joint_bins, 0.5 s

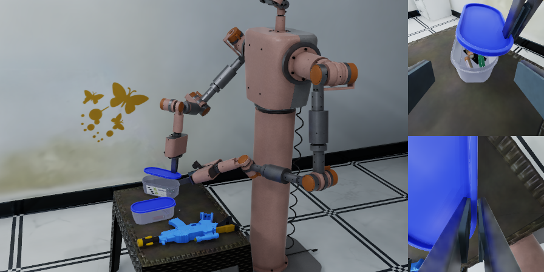R joints 134 -85 -132 -78 31 100 88, 434 -120 95, 13 9 -99, -71 -69 -16, 6. L joints -92 -78 164 -92 48 32 -62, 410 -13 99, 64 -63 -45, -71 -71 -1, 78. Camera 934 1684 941, -32 -88 -34, -94 34 0

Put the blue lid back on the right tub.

130 124 125 137 127 122 125 0 128 128 128 128 128 128 128 255
